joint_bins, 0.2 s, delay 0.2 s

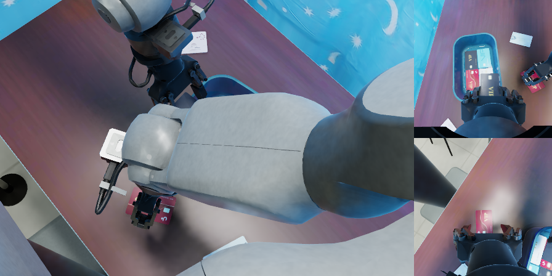R joints 36 77 -114 116 56 -30 -10, 233 -4 52, -10 15 -98, 83 55 0, 84. L joints 135 65 -65 -109 -82 25 -1, 380 52 110, 11 -30 -95, -99 -15 -7, 53. Camera 174 -230 846, 24 29 -93, 76 -65 0

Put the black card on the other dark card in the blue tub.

128 127 128 129 128 128 129 240 134 143 120 147 119 133 130 120
